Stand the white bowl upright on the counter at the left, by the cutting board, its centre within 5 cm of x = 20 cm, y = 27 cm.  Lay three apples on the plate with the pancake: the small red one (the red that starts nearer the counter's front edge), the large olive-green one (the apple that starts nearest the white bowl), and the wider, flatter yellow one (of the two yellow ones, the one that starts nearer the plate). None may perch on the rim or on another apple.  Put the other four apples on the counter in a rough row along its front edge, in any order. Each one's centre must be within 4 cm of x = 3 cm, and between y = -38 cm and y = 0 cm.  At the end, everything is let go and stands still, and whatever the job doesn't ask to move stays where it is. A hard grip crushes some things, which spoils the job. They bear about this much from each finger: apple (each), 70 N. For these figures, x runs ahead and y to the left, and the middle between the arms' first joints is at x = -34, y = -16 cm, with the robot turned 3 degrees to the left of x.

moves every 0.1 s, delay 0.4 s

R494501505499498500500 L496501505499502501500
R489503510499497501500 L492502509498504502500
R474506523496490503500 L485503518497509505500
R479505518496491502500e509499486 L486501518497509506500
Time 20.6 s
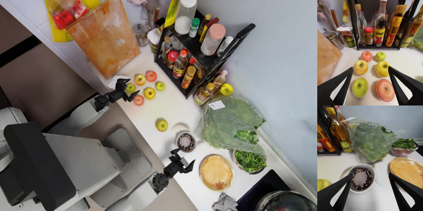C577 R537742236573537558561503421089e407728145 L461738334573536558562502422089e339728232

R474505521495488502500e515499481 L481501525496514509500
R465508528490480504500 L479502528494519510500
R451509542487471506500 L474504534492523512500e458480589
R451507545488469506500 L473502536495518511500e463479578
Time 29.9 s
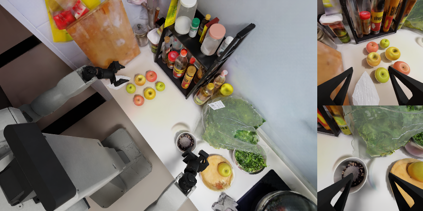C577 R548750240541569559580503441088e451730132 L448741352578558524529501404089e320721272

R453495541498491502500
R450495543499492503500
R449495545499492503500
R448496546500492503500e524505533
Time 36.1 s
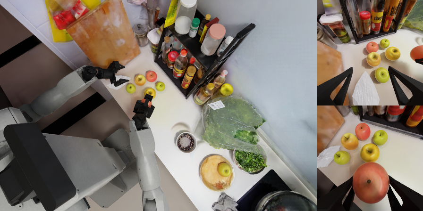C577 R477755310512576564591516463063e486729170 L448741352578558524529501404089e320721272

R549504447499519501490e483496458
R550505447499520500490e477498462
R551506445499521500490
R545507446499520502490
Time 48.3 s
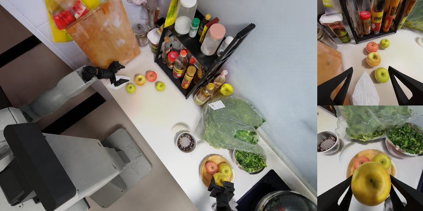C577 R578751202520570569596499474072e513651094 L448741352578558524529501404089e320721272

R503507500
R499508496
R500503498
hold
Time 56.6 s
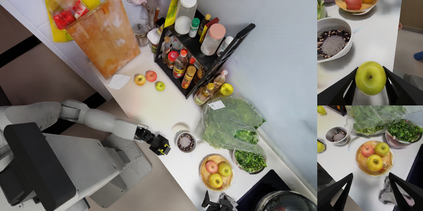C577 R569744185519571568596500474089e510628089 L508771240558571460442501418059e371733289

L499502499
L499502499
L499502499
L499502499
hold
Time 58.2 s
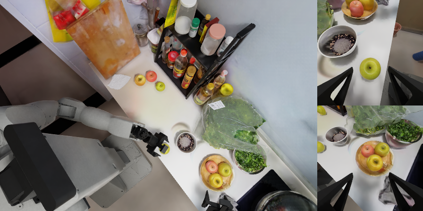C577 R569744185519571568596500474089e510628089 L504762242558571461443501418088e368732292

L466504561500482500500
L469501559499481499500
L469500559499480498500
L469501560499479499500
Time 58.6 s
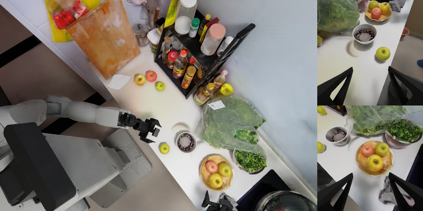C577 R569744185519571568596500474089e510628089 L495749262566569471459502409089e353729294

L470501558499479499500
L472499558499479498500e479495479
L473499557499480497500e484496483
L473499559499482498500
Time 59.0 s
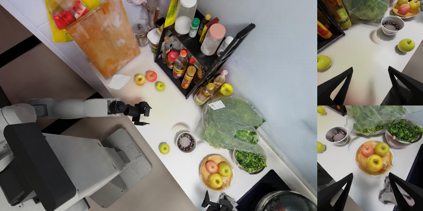C577 R569744185519571568596500474089e510628089 L483750289573568491485503401089e336725289

L473499563500482499500
L476501559499485499500
L477501558499487498500
L482505551500491499500e497496512
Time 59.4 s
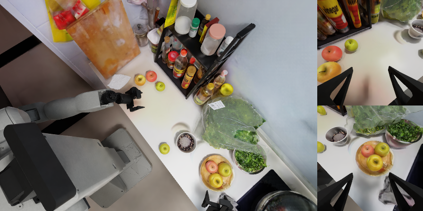C577 R569744185519571568596500474089e510628089 L471750317574566514518502402089e327723280

L487508543500494499500e497495518
L497510524
L502508515
L505501506
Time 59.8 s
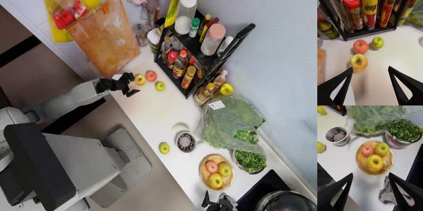C577 R569744185519571568596500474089e510628089 L463750339571565528536501407089e327724276

L504497501e500498506
L501496502e499498505
L501496501
L501496503
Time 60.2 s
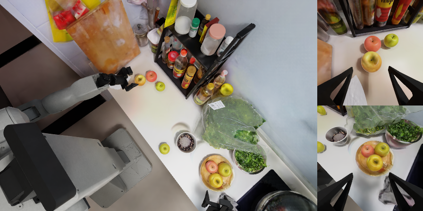C577 R569744185519571568596500474089e510628089 L459756351568566532542500409089e326722281

L501496502
L501496502
L501497502
L501497501
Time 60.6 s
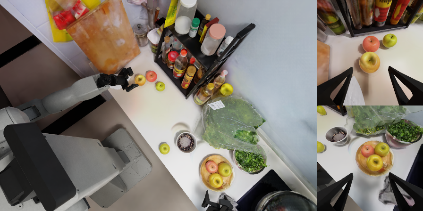C577 R569744185519571568596500474089e510628089 L459756350569565531541499409089e326722281

hold
hold
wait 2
L503506502
L506511504
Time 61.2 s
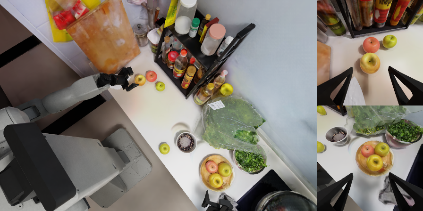C577 R569744185519571568596500474089e510628089 L460755350569565531541500409089e326722282

L513522506
L516532508
L516531508
L513526507e514504509
L509517504e508501508
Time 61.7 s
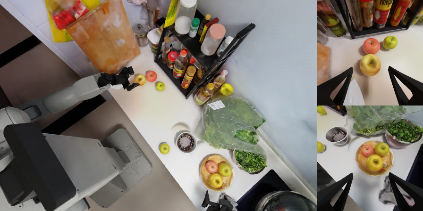C577 R569744185519571568596500474089e510628089 L461757351570564532541500409089e328723283

L506511502
L501505503500499501460
L501502502500499501460
L501501499500500500460
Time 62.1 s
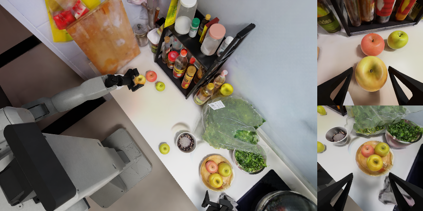C577 R569744185519571568596500474089e510628089 L467768354570565531541500409089e333725285

L500500500500500500460
L500498499500500500460
L500496499500500500460
L500489499e496496507
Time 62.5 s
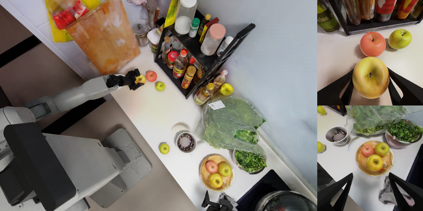C577 R569744185519571568596500474089e510628089 L468770355569565532541500409068e335725286

L501481499e495495508
L501477500
L501479501
L500488500
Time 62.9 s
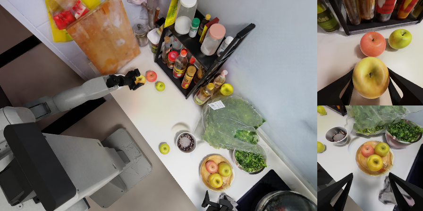C577 R569744185519571568596500474089e510628089 L467769354569565532542500409068e334725286

L500495499
hold
hold
hold
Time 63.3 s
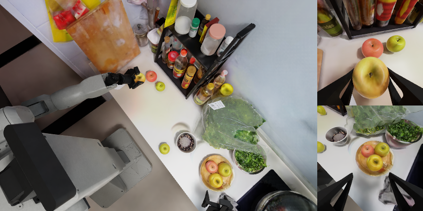C577 R569744185519571568596500474089e510628089 L468763355569565532542500409068e333724288

hold
hold
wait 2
L503497493
L505495486
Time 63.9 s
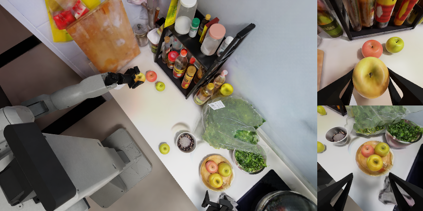C577 R569744185519571568596500474089e510628089 L468762354569565532542500409068e333724288

L511491466500505500490
L516489448499508500490e495498497
L519490434499512500490
L519490431499514500490
L518492434501516500490
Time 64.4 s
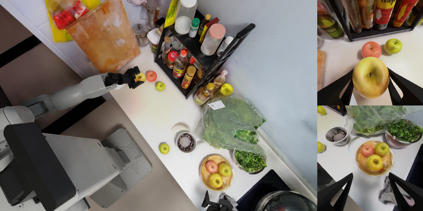C577 R569744185519571568596500474089e510628089 L469759352569565533542502409068e333724288

L520493433501517500490
L520496432500518500490
L522495434500518500490e512499520
L522496436501518499490e516501520
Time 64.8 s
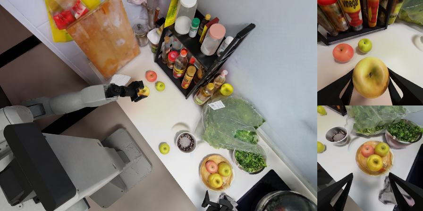C577 R569744185519571568596500474089e510628089 L475756329573565521528500404068e332723287

L522498438502518499490
L522503439502515499490
L524507436500514499490
L522513441499510500490
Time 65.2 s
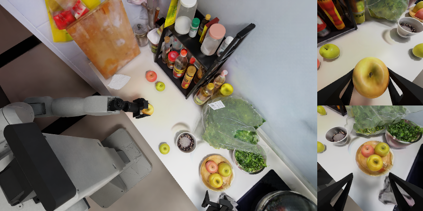C577 R569744185519571568596500474089e510628089 L483756296575566499500499400068e334723291

L520518451500507500490
L514523470501503499490e517508492
L510526484
L504522495
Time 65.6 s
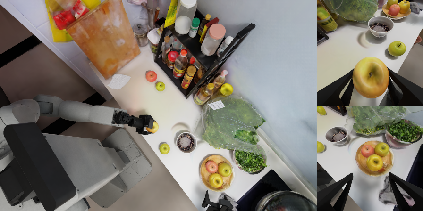C577 R569744185519571568596500474089e510628089 L490758270574565483478500402068e342726293

L502516501
L502507500
L502502498
L501501498
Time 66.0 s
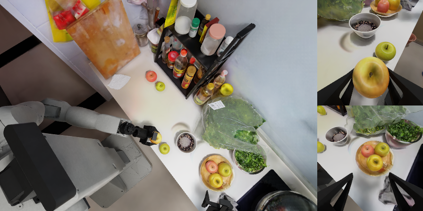C577 R569744185519571568596500474089e510628089 L494767258573565480473500404068e348729290

L501501498
L501501498
L501500498
hold
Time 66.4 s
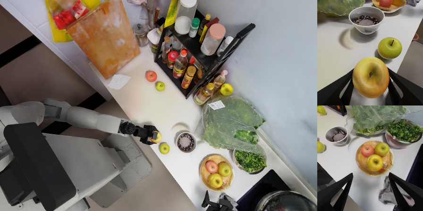C577 R569744185519571568596500474089e510628089 L494770259573565481474500403068e348729290

hold
hold
L500500500500501501520
L500500500500500501520
L497493502500500500518
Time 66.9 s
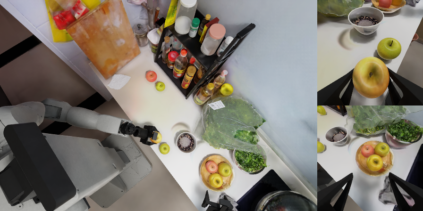C577 R569744185519571568596500474089e510628089 L494770258573565480474500403068e348729289

L492487501
L483470507500499500505
L475458513500499501505
L473463528501497501500
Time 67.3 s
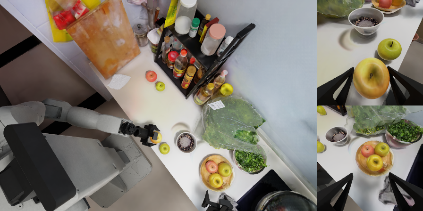C577 R569744185519571568596500474089e510628089 L495769258574565480474501404084e348729290

L476472543503494500500
L482489562505490500500
L484500567505490501500e479481523
L487505570505488501500e483482521
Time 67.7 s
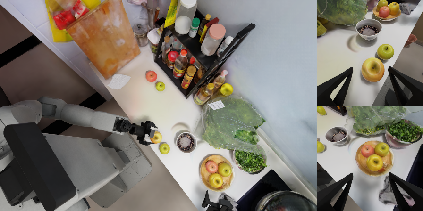C577 R569744185519571568596500474089e510628089 L490755262575563481475501403089e343726293

L487505574505487501500
L489503575506486499500
L488505569505487500500
L487507568504487500500
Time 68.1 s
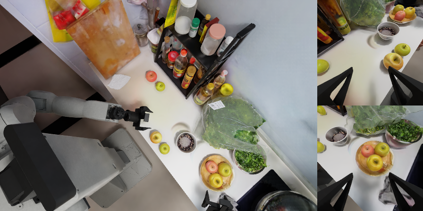C577 R569744185519571568596500474089e510628089 L485749286578563495488507401089e335720299

L488505571504487500500
L489505573505488500500
L491506570504490500500
L494508560503493501500
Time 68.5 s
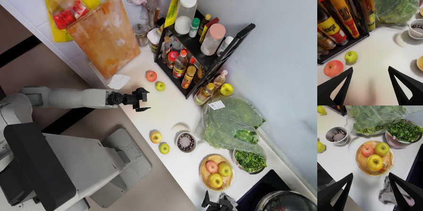C577 R569744185519571568596500474089e510628089 L482748316578560515508515401089e331716303

L497509551502495501500
L501509532
L503511517
L502508505
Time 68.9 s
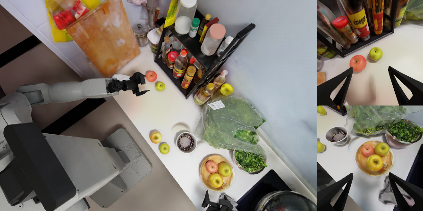C577 R569744185519571568596500474089e510628089 L478751344575559531524520405089e331715306

L501505499
L500501500
hold
L503507502
